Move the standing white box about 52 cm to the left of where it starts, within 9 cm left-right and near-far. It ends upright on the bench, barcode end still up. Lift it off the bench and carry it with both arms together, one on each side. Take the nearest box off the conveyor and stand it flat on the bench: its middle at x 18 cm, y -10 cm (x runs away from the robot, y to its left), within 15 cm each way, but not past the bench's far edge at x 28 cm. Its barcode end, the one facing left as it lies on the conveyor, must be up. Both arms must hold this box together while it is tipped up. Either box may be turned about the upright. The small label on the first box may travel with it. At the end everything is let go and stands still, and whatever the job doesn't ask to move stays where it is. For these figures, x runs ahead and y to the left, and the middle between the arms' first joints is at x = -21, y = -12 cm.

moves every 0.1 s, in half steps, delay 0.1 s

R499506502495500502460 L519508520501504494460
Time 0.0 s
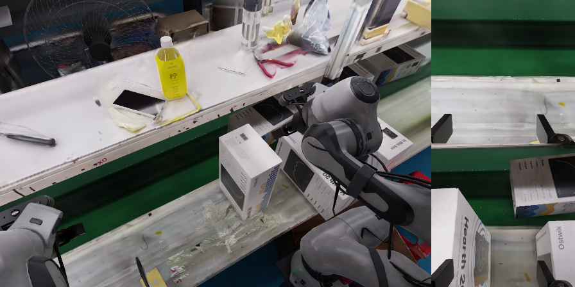C551 R557676398475588541588503547088e614630258 L399678309479589541587498549088e484631186

R497512501489498504460 L536514540503510488460
R496516503484498506460 L558522559504514482460
R495520502479496506460 L570524575506518478460
R492518503477494506460 L575524583506518478460
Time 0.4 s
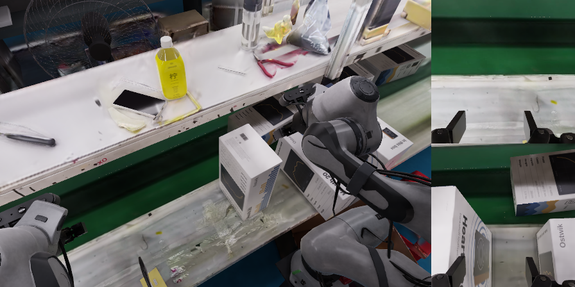C551 R557679398474589538588506546058e614629260 L405680314486590542589493544054e481629186

R489514504477492506460 L575524583504518478460
R491506505481494506460 L555518565504512482460
R490506506481494506460 L555514565504510482467
R491506505479494506469 L559510567503510481477
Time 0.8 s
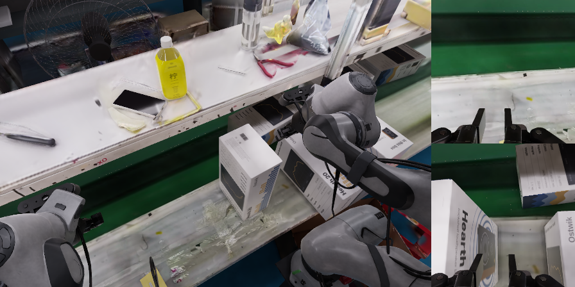C551 R557682398472591530588512547022e615625264 L414685323497590544592485537013e473625188

R491504505482494505479 L552504559503508484487
R491504505481494506488 L560504563502510483500
R491506505481492506500 L565504567503510481500
R491504505483494507500 L557502561502508483500
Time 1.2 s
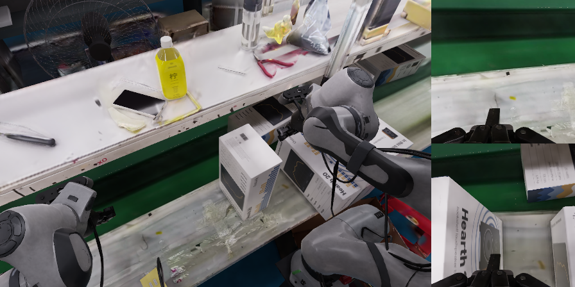C551 R556684398470592523587517547000e614622268 L423687329506589544592477532001e467621190

R491506505481494506500 L564504565502508483500
R491506505481494506500 L569504567500508482500
R491504505481494506500 L562502559499508484500
R493506505481494506500 L568504562499508484500
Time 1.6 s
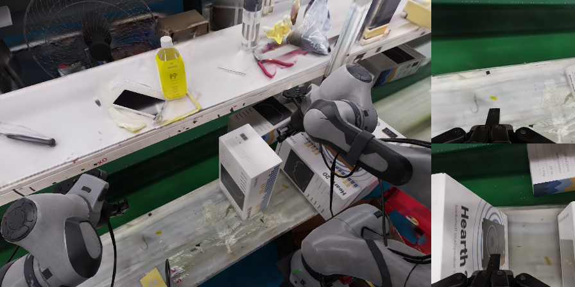C551 R556686398467593517586522546000e614619272 L433689336515589543592471527001e462617194

R493506505481492506500 L573504565499506484500
R493504505483494507500 L569502560499506484500
R493506505481494506500 L575502561498506486500
R491506505481494506500 L578504563496506485500
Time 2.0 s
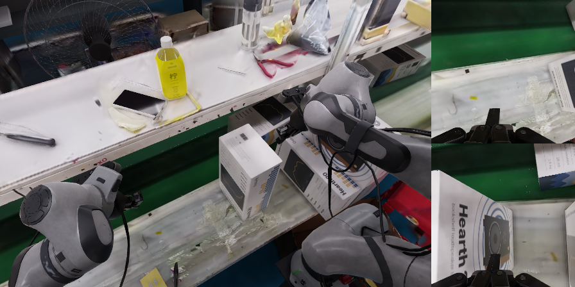C551 R555689398465593510585527545000e614616277 L442691342523588542590465524001e457613200

R493504505483494507500 L573502560497504488500
R492506507483494507500 L577504562497504488500
R492506507481494506500 L583504563495504487500
R492504507483494507500 L578502558495504487500
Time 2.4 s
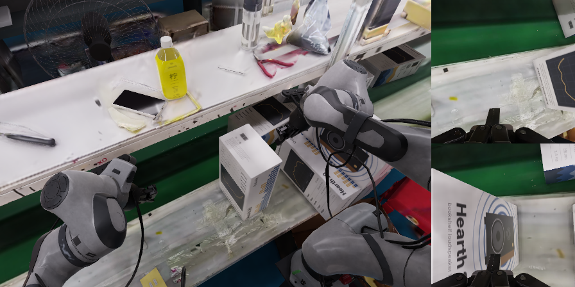C551 R555691398462593503584533544000e614614282 L453693347530587539589460521001e453610207

R492506507481494506500 L582502560495504487500
R492506507481494506500 L586504562495504487500
R495504506483494507500 L581504557497502488500
R494506508483494507500 L585504557496502489500
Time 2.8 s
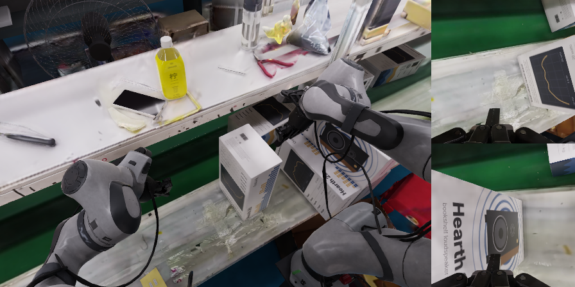C551 R555693399460592496582538543000e613612287 L464694353536586535587455520001e451607215

R494506508483494507500 L590506557496502489500
R494504508483496507500 L585504555496502489500
R494504508483496507500 L589504555496502489500
R494506508483496507500 L593504556495502488500
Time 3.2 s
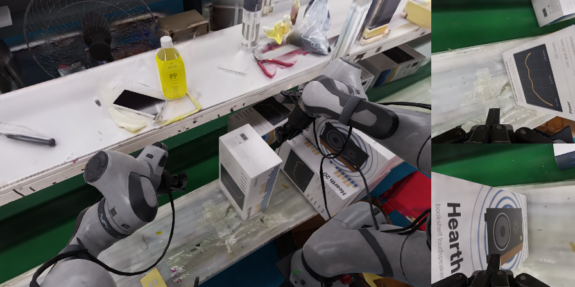C551 R554696399458590489581542541000e612610292 L476696358541585532586452519001e451604223

R494504508484494506500 L589504555496502489500
R494506508483494507500 L593504556496500489500
R494504508485494508500 L593506556496500489500
R494504508485496508500 L588506552496500489500
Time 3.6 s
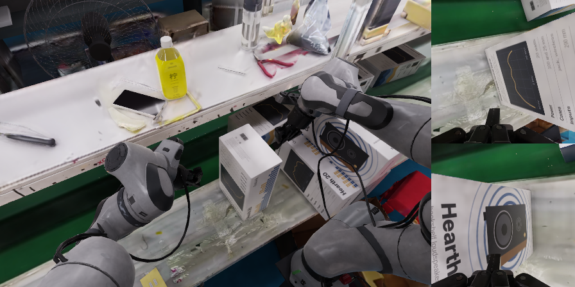C551 R554698399456588483579547539000e610608296 L488698363545584529584448518001e451603231

R496500509488496505500 L567502544497500492500
R496498507489496504500 L558500540497498492500
R495496506491496505500 L551498536499498493500
R495494506491496505500 L550496534499496493500
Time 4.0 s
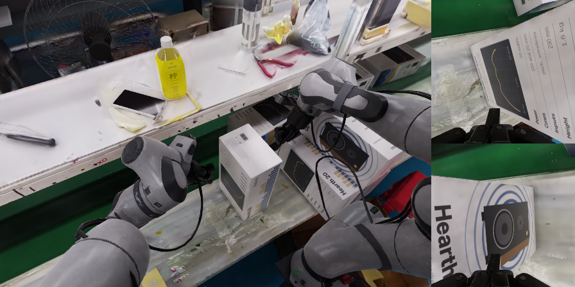C551 R554699399455587479579549537000e609607300 L496699366548583527582446519001e453603238

R495494506493498505500 L547496532501498494500
R496494507493498505500 L541496529
R496494505493498505500 L538496527
R496494505493496505500 L534494526500496496500
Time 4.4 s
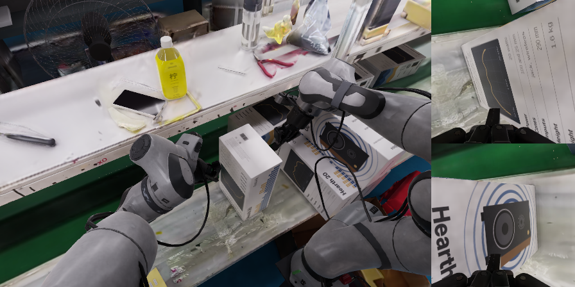C551 R554700399454586478578551536000e608606302 L501700368550583526582445518001e454603241

R496494505493496505500 L532494525
R495492506493496505500 L532494525
R495492506496498505500 L531494524500498496500
R496492507496498505500 L525494521
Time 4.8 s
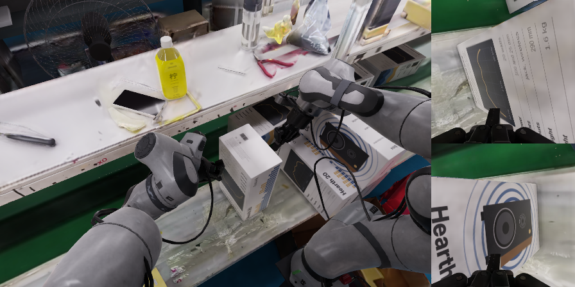C551 R554700399454585476578552535000e607606303 L504700369550583525581445519001e454603243

R496490505 L520492519
R496490505 L517492515
R496490505 L515490514
R496490505 L515490514
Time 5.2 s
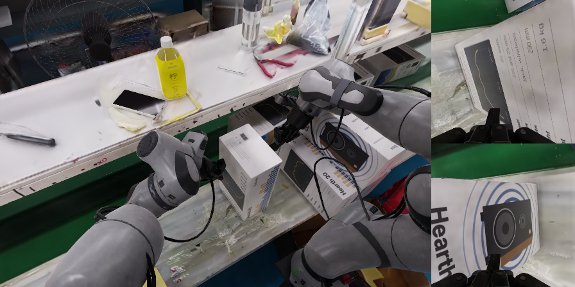C551 R554700399453585476578553535000e607606304 L504701370550583525581445519001e455603244

R496490505 L516490512
R497492505 L516490512
R498494504 L516492512
R499498502 L516492512
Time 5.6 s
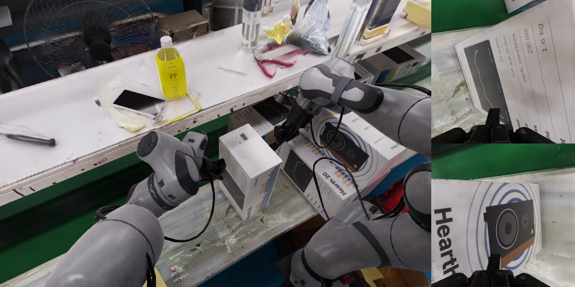C551 R553699400452584474576554535000e607606305 L504700370550583525581445519001e455603244

L516492512
L516492512
L516492512
L514492513
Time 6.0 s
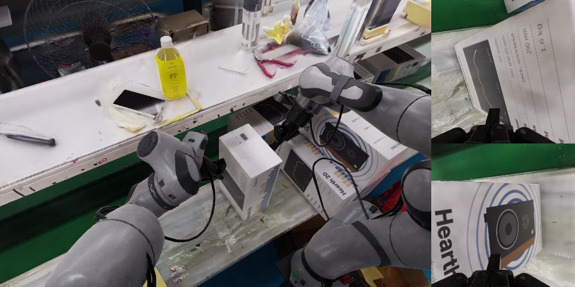C551 R553699400452584474576554535000e607606305 L505700370551582525581444519001e455603244

L508494511
L504498506
L500500504
hold
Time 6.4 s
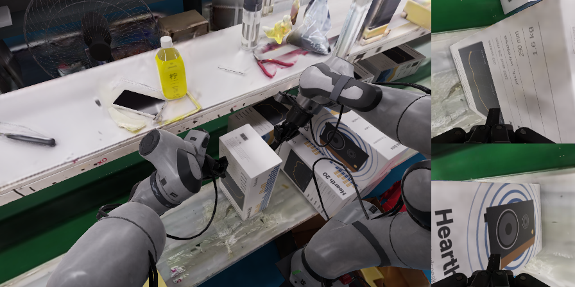C551 R553699400452584474576554535000e607606305 L506699371551582526580444520001e455603245

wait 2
R483504489 L516502512
R466508479497498501500 L533506523
R452508470 L548506530
R444508464497496501500 L555508534
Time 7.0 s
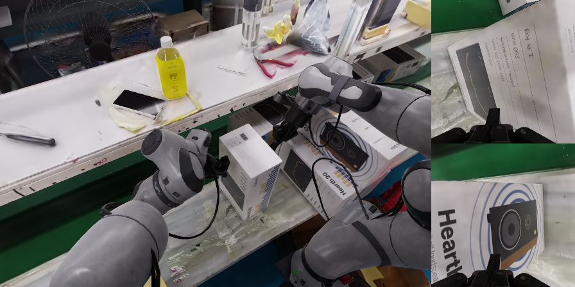C551 R550699399452583472575556536000e607605306 L509700373551582526580444520001e456603247

R450504462496498500500 L549502533499500497500
R454502462495500502500 L543498530
R458498457492500503500 L538490527
R459494451491498505500 L542484527502500496500
